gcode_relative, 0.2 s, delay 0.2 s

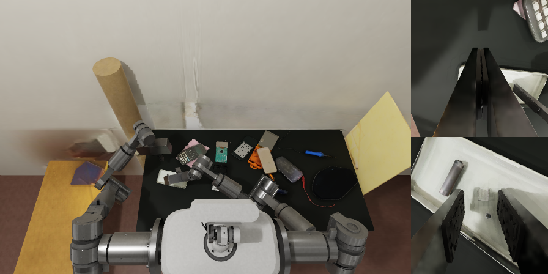R 416 200 25, 29 39 -87, 32 -90 -29, 28. L 509 268 89, 0 -18 -98, -3 -98 18, 0. Camera -118 48 1316, 53 -1 -85, -1 -100 1

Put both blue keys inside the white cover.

T1 G91 G1 X-2.0 Y-1.1 Z2.6 A0.0 B0.0 C0.0 S27.8
